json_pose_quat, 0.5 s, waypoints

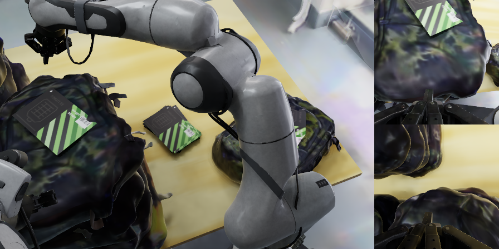R 776 -170 487, 24 30 -92, -42 -82 -38, 0. L 356 96 551, 32 -41 -85, -52 -83 21, 0. Camera -77 119 1252, 41 -43 -81, -72 -69 0
{"right": {"position": [0.776, -0.170, 0.487], "rotation": [0.179, -0.952, 0.236, -0.081], "gripper": 0.000}, "left": {"position": [0.356, 0.096, 0.551], "rotation": [0.168, 0.932, -0.241, 0.212], "gripper": 0.000}}

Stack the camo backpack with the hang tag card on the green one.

{"right": {"position": [0.788, -0.175, 0.470], "rotation": [0.175, -0.954, 0.232, -0.073]}, "left": {"position": [0.355, 0.094, 0.525]}}
